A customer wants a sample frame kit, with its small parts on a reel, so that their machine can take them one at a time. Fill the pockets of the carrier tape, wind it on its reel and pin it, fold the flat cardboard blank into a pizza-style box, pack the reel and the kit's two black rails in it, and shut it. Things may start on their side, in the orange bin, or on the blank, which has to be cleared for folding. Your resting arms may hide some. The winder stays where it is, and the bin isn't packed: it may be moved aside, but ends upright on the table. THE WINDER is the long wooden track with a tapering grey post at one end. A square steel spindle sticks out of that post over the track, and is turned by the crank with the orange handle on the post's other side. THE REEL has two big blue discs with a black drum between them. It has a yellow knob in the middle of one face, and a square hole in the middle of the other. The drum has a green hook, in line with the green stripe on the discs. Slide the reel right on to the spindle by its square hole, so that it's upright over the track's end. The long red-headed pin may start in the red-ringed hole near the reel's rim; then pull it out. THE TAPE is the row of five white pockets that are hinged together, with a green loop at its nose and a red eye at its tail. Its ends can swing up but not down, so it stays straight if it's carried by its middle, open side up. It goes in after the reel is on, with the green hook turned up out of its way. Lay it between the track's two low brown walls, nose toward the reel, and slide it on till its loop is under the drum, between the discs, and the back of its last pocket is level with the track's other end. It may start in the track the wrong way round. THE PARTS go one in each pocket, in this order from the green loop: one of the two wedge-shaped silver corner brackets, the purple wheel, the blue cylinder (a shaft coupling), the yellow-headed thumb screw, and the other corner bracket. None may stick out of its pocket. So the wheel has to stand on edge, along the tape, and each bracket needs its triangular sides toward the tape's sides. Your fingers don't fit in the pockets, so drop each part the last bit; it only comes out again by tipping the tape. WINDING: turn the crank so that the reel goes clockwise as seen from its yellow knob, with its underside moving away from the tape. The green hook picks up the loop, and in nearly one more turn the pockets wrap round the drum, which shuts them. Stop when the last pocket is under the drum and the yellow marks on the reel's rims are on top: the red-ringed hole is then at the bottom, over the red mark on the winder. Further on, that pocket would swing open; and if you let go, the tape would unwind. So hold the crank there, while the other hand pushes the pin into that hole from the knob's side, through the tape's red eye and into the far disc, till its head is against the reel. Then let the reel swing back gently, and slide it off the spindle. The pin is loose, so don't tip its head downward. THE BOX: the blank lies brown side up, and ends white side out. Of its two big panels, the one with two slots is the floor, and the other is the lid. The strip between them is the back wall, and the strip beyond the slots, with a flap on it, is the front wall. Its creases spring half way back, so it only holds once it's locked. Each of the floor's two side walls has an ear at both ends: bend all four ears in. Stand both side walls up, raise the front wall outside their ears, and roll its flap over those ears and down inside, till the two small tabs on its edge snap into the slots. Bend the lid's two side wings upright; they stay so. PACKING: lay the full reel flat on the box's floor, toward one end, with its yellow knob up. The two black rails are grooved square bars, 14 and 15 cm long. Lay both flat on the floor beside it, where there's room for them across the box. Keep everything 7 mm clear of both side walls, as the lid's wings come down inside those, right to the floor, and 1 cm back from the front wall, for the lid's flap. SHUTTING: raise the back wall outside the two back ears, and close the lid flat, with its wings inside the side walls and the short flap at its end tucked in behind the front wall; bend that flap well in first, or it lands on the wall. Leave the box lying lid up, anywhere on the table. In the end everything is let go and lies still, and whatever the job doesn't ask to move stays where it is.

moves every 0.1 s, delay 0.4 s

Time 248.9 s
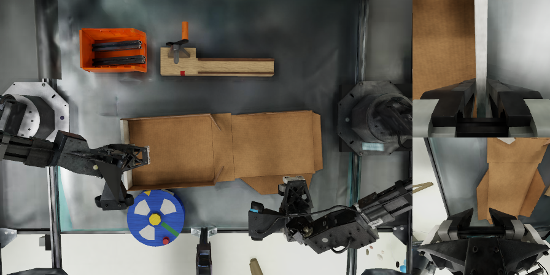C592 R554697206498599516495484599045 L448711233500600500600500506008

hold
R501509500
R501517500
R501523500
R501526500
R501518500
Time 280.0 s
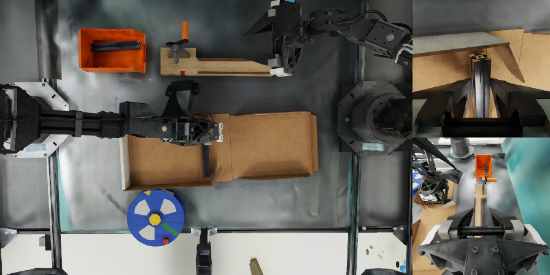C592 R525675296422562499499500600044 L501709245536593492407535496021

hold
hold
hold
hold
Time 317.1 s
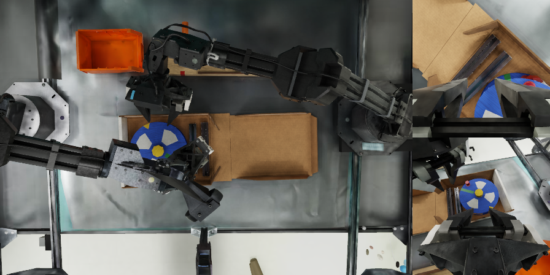C592 R472695254486565425402502520044 L497692228530595501566478572032

L542492486492485484500
L542492485491486484500
L543491485491486484500
L543491486490487484500
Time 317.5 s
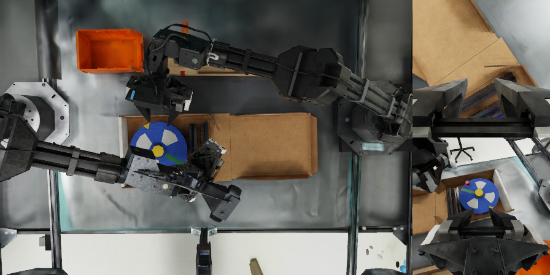C592 R472695254486565425402502520044 L508694226542591502548476584032

L542490485490488484500
L540489486490489485500
L535488487491491487500
L529487488493493488500
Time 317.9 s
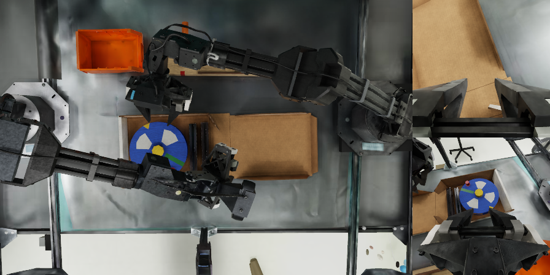C592 R472695254486565425402502520044 L523696222556583503523481595032

L520485491496496491500
L517485491497498492500
L518484490496498492500
L517484491496498492500
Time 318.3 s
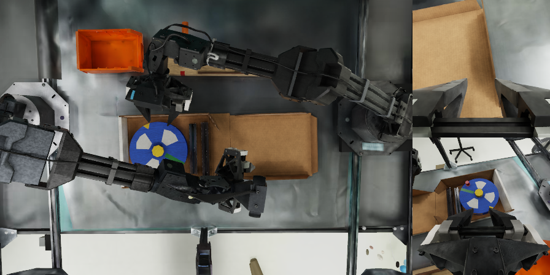C592 R472695254486565425402502520044 L534698219566575503507490599032

L516484491496498493500
L515483491496498493500
L514484492496498493500
L513484492497499493500
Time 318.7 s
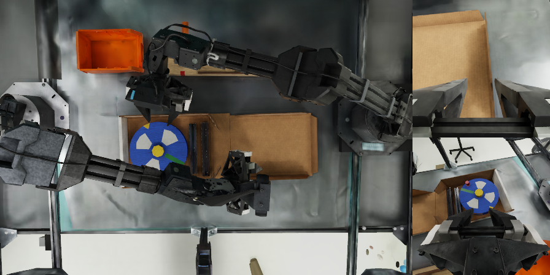C592 R472695254486565425402502520044 L538698218569572503501494600032

L512483492498499494500
L510482492498500495500
L507483493499501496500
L506483494499501496500
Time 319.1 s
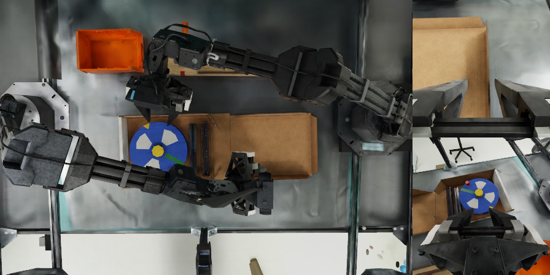C592 R472695254486565425402502520044 L540699218571570504498498600032

L506483494499501496500
L506483494499501496500
L506482494499501496500
L504485496500501497500
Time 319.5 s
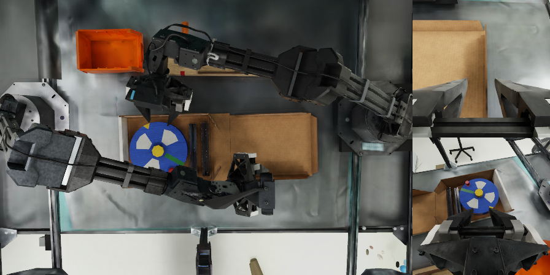C592 R472695254486565425402502520044 L542699217572569504496499600032

L502488496
L502490498
L501492499
L501492500
L501494500
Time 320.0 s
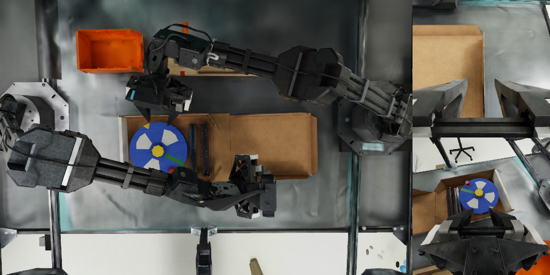C592 R472695254486565425402502520044 L543697216573568503497499600032

L500497500
hold
hold
hold
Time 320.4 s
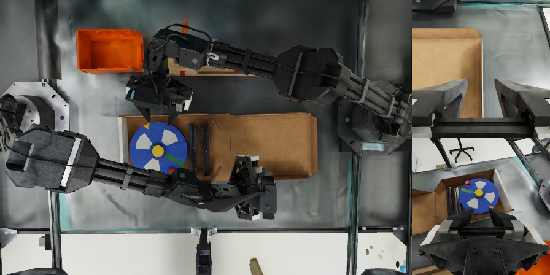C592 R472695254486565425402502520044 L543695215574567503497499600032

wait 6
R500505500 L501509500
R500511500 L503518501
R500515500 L503524500
R500517500 L502530500
R501518500 L502529501
R501517500 L501523501
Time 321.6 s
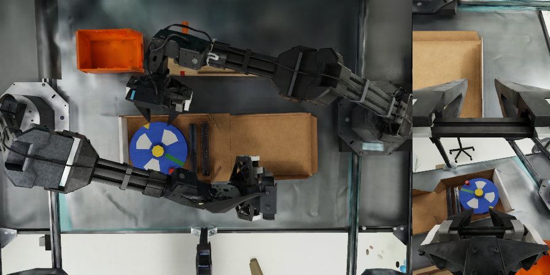C592 R472696254486565425402501520044 L544694215575566502497500600032

R502518499 L501521502
R502519499 L501520502
R502520499 L501521502
R502520499 L500522501
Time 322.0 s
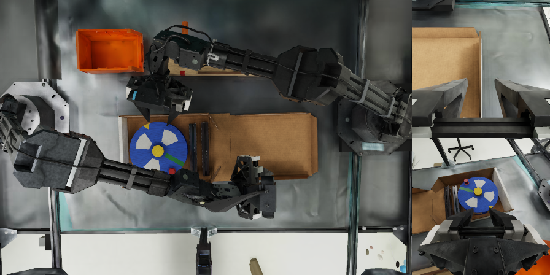C592 R471697254485565426402500520044 L545699215576565502498499600032

R503521499499499497500 L501521501
R502521499 L500520501
R502519499 L500517502
R502514499 L499514502
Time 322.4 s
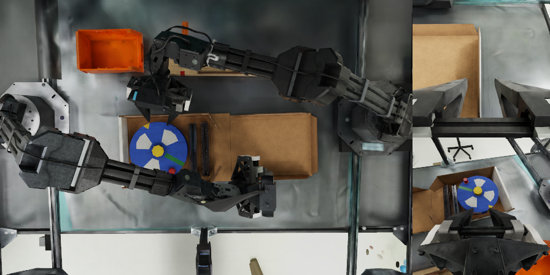C592 R471698254484565426402499520044 L545702215576565502498499600032

R501512499 L499514502
R501512499 L499513502
R501512499 L499513502
R501510501 L499510502
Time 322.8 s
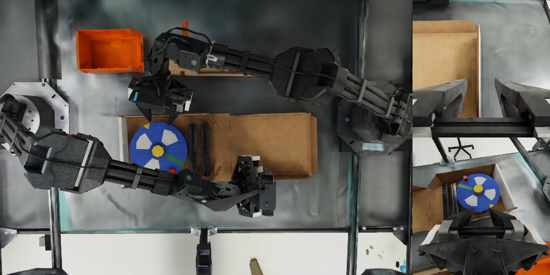C592 R472701254485565426402500520044 L546704214576565502498499600032

R501509501 L500506502
R502509501 L500503502
R502508501 L500501502
R502507501 L500501502
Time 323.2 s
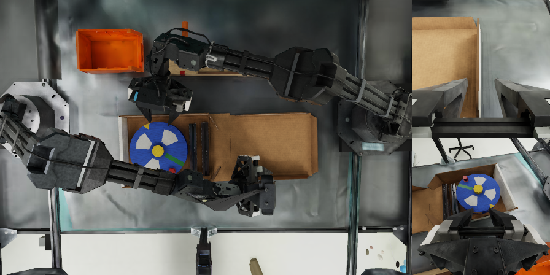C592 R471701254485564425402500519044 L545707214575566502498499600032

R502507501
R502509501 L500501501500499500495
R502512501 L500501501500500500495
R502512501 L500501502500500500494
R502512501 L500500501500500500494
R502511501 L500500501500500500494
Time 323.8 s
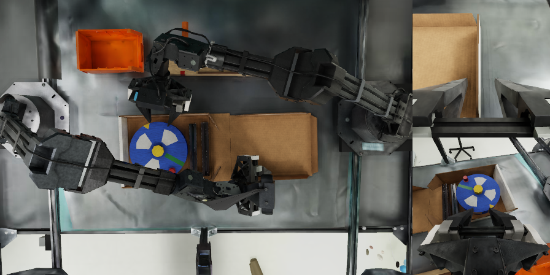C592 R471701254486564425402500519044 L545707214575566502497499600031

R502511501 L499500500500500500494
R503512501 L499500500500500500494
R503512501 L500500500500500500494
R503511501 L499500500500500500494
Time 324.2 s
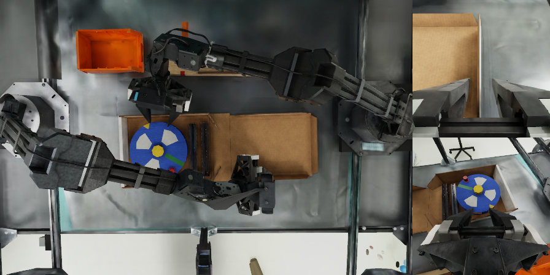C592 R471701254485564424402500519044 L545707215575566502497499600025

R503511501 L499500500500500500494
R503511501 L499500500500500500494
R503511501 L499501500500500500495
R503511501 L499501500500500500495
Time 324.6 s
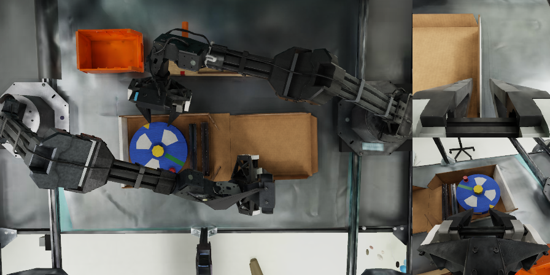C592 R471701254485564424402499519044 L545707215575566502497499600017

R503511501 L499501500500500500495
R503511501 L499500500500500500495
R503511501 L500499500500500500495
R503511501
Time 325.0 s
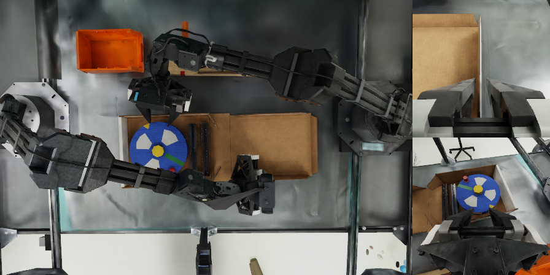C592 R471701254485564424402499519044 L545707215575566502497499600010

R503511501
R503511501 L499495500499500499500
R503511501 L497491500500500498507
R503511501 L495484500500500496500
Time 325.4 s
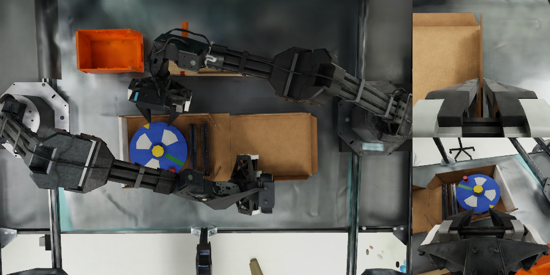C592 R471701254485564424402499519044 L545708215575566502497499600002

R503511501 L493478500500500494500
R503511501 L490473499501500493500
R503510501 L488472498502501492500
R503510502 L485472498502501491500
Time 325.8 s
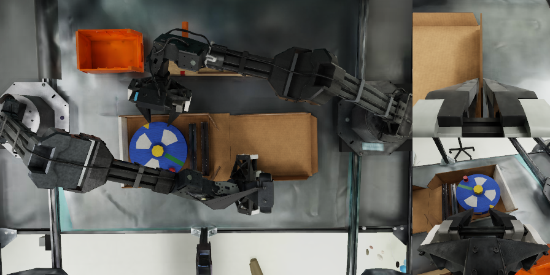C592 R471702254485564424402499519044 L545707215576565502498500600002

R503511502 L483472498502501491500
R503511502 L480473498501503491500
R503511502 L478476499500504491500
R503511502 L476480499499506491500
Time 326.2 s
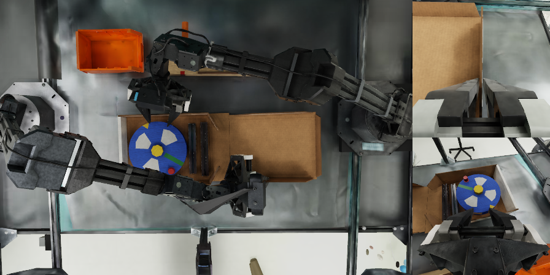C592 R471702254485564424402499519044 L541699215581559502496501600003

R503511502 L476482498500507491500
R503511502 L474485498501508491500
R503511502 L474487498501508491500
R503511502 L473490499502508491500
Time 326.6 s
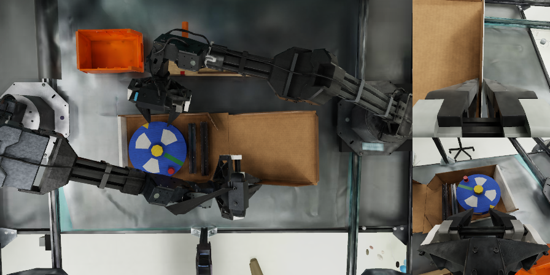C592 R471702253485564424402499519044 L535691215587550500498505600003

R504511502 L473491499503508490500
R504511502 L473495499504507490500
R503510502 L474497499504505491500
R503510502 L483499499503503494500
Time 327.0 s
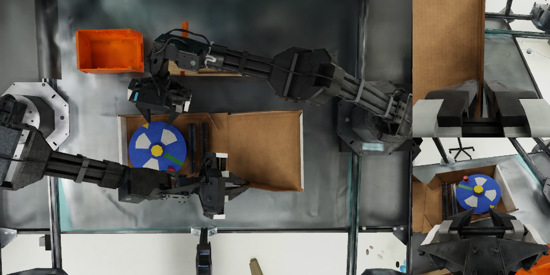C592 R471702253485564424402499519044 L525685215592539490507508599003

R504511502 L484501499503502495500
R504511502 L485502499503501495500
R503510502 L485503499503500495500
R503510502 L490505500502500497500
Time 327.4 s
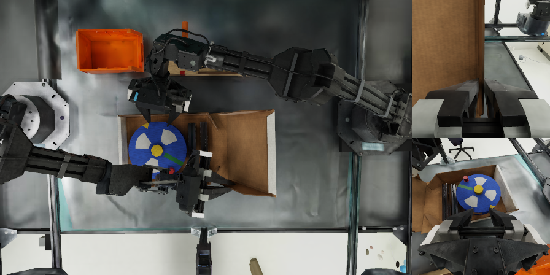C592 R471702253485564424402499519044 L516683215594530485514504599003

R504511502 L491505499502500497500
R504511502 L491505499502500497500
R503510502 L490506499502500497500
R503510502 L491506500502500498500
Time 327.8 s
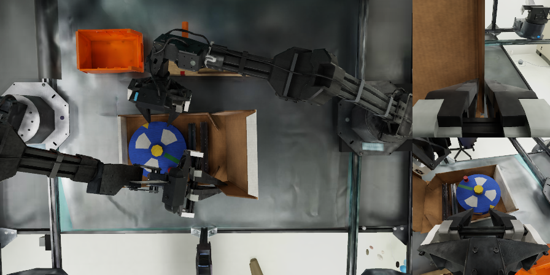C592 R471702253485564424402499519044 L513682215596525485515502599003

R504511502 L491506499502500498500
R504511502 L491506499503500498500
R503510502 L493507499
R503510502 L496506500
